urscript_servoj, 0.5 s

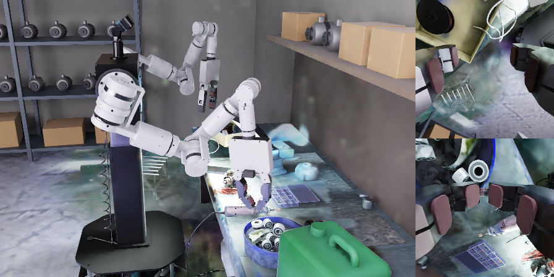R joints 153 -98 -70 -81 148 -131 -81, 507 -472 124, 11 -4 -99, -79 60 -12, 17. L joints -150 -73 113 -105 -69 148 -22, 443 440 259, -8 -2 -100, -65 -76 7, 102. Camera 134 -1829 914, 13 93 -34, 99 -14 0
servoj([2.6718, -1.7183, -1.2224, -1.4213, 2.5845, -2.2778, -1.4224]) # right
rq_move(211) # right
servoj([-2.6098, -1.2715, 1.9686, -1.8389, -1.2114, 2.5846, -0.3878]) # left
rq_move(0) # left

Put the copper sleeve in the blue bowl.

servoj([2.7373, -1.6642, -1.1908, -1.2846, 2.6391, -2.1293, -1.1997]) # right
rq_move(212) # right
